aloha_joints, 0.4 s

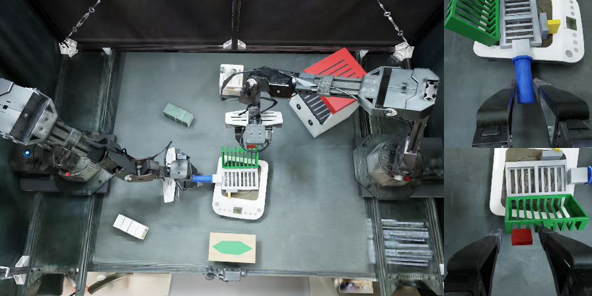R joints -19 22 0 28 80 -116, 40 -51 109, -49 -3 -87, 0 100 -3, 44. L joints -18 2 61 -38 -27 24, -51 103 50, 3 -78 -62, -100 -3 -2, 20. Camera -250 27 990, 30 1 -95, 2 -100 0
[-0.307, 0.032, 1.057, -0.663, -0.479, 0.415, 0.31, -0.336, 0.382, -0.006, 0.490, 1.401, -2.025, 0.70]

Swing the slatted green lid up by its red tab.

[-0.308, 0.032, 1.057, -0.665, -0.478, 0.415, 0.00, -0.371, 0.373, -0.105, 0.480, 1.513, -2.009, 0.70]
